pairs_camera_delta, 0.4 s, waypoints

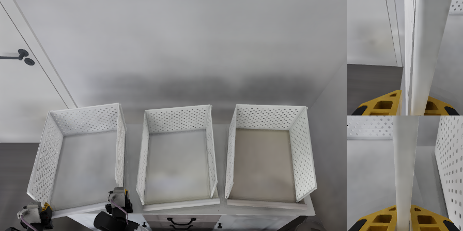R -224 322 1029, -9 -63 77, 100 -7 6, 6. L -532 372 990, -9 -59 80, 100 -7 6, 6. Camera 1155, -3 -58 -82

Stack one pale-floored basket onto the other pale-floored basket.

R: position x=+2 y=-43 z=-72 rotation rx=+2.9 ry=+1.1 rz=-1.4 grip=-6 | L: position x=+3 y=-40 z=-74 rotation rx=+4.4 ry=+1.2 rz=-1.4 grip=-6
